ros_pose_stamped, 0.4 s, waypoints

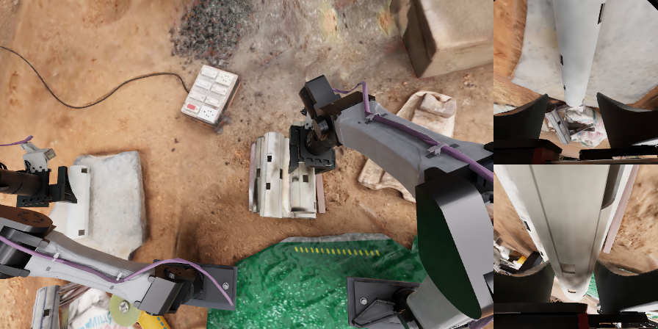R 292 -26 131, -5 33 -94, -1 -94 -33, 59. L 185 692 146, 2 13 -99, 17 -98 -13, 86. Camera 153 -4 742, 24 19 -95, 5 -98 -19
right_pose: {position: {x: 0.2918, y: -0.0261, z: 0.1312}, orientation: {x: -0.985, y: 0.002, z: 0.027, w: 0.168}}
right_gripper: {position: 0.0590}
left_pose: {position: {x: 0.1850, y: 0.6924, z: 0.1456}, orientation: {x: -0.994, y: -0.087, z: -0.015, w: 0.065}}
left_gripper: {position: 0.0859}

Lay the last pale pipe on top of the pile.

right_pose: {position: {x: 0.2736, y: -0.0218, z: 0.1102}, orientation: {x: -0.986, y: 0.010, z: 0.029, w: 0.165}}
right_gripper: {position: 0.0404}
left_pose: {position: {x: 0.1794, y: 0.6843, z: 0.0911}, orientation: {x: -0.996, y: -0.067, z: -0.007, w: 0.051}}
left_gripper: {position: 0.0864}
